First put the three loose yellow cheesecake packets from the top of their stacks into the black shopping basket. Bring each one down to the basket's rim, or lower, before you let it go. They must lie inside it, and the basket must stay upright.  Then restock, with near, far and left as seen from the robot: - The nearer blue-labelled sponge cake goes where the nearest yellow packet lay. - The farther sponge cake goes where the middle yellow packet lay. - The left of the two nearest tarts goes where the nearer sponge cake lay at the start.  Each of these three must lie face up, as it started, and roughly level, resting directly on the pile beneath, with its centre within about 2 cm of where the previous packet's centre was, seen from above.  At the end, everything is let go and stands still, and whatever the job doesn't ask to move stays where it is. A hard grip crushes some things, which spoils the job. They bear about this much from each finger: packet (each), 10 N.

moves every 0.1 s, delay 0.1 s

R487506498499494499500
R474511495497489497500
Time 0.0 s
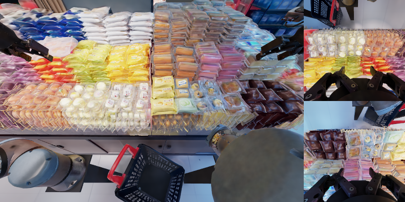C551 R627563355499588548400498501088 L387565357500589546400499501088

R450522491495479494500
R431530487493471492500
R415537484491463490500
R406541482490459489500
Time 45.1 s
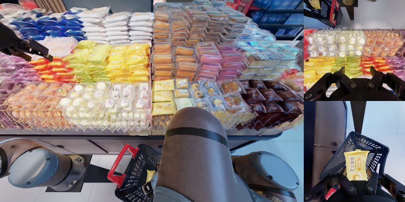C551 R513724258500600510504510401075 L387565357500589546400499501087

R500622495495500500500
R501622495495500500500
R501619495495500500500
R500616495494500500500
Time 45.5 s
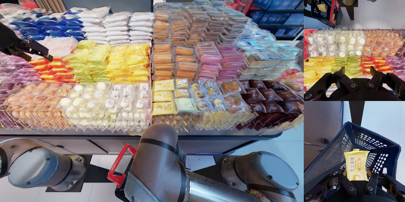C551 R513753257500600506504506400075 L387565357500589546400499501087

R500599495495500500500
R500584496496500500500
R500558497497500500513
R500537498498500500513
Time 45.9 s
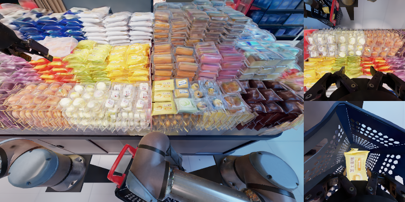C551 R513778256500600501504501400075 L387565357500589546400499501087

R500520499499500500513
R500510500499500500513
R500505500
R500502500
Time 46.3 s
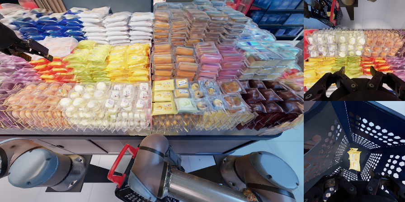C551 R513785256500600500504500400088 L387565357500589546400499501087

hold
hold
hold
hold
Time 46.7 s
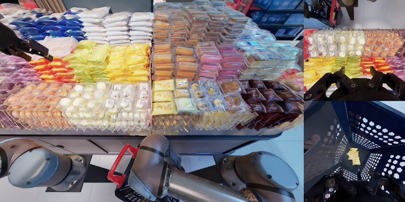C551 R513786256500600500504500400088 L387565357500589546400499501087

hold
hold
hold
hold
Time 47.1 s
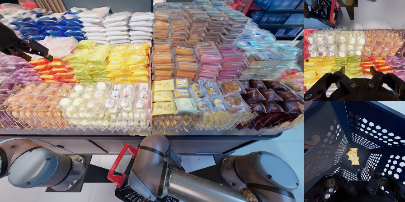C551 R513786255501600500504500400088 L387565357500589546400499501087

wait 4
R501486501501503500500
R501471501500506500500
R503445502500511500500
R504423503500515500500
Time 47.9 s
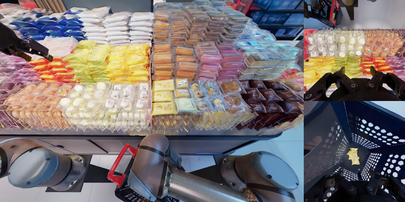C551 R513782256500600500502500400088 L387565357500589546400499501087

R505405504500519500500
R506394505500521500500
R508388504500522500500
R509385504500522500500
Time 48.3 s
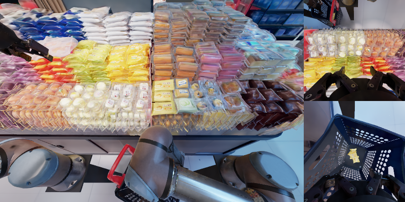C551 R513761257500600500487500401088 L387565357500589546400499501087

R509383504500523500500
R509382504500523500500
R509382504500523500500
R509382504500523500500
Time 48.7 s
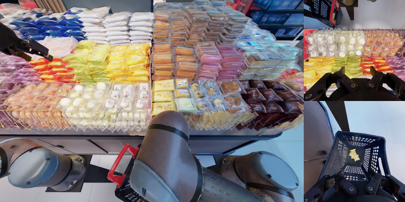C551 R514733258500600501469500405088 L387565357500589546400499501087

R510382504500523500500
R510383504500523500500
R510383504499523500500
R510383504499523500500
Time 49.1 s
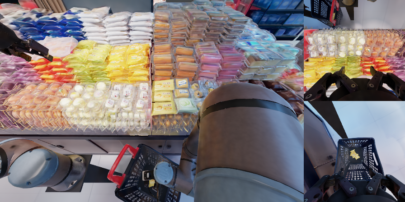C551 R516704259500600501451501413088 L387565357500589546400499501087

R510382504499523500500
R510382504500523500500
R510382504500523500500
R509381505500523500500
